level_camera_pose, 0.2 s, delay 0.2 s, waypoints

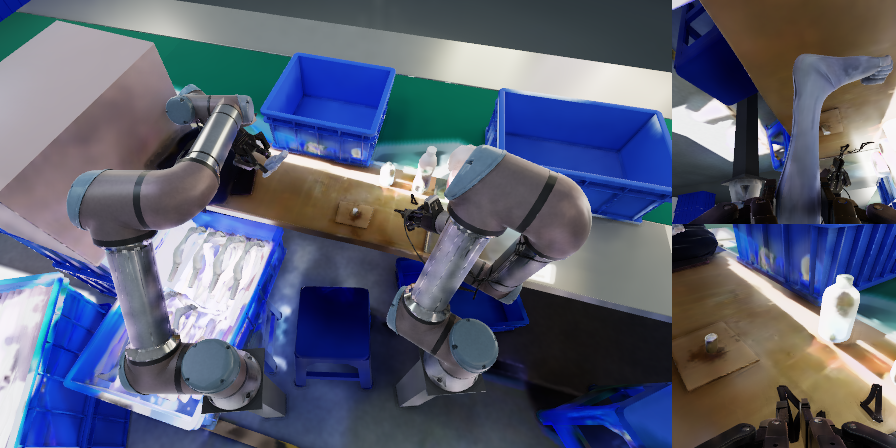R 234 1014 680, -49 62 61, 78 0 63, 12. L -225 853 763, 73 56 -40, 54 -10 84, 36. Camera 1066, -1 85 53, 100 1 0
R558754420451562561578500563012 L444713441573556460554490584036

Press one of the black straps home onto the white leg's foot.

R530747445442559557569498572002 L444713441573556460554489584020
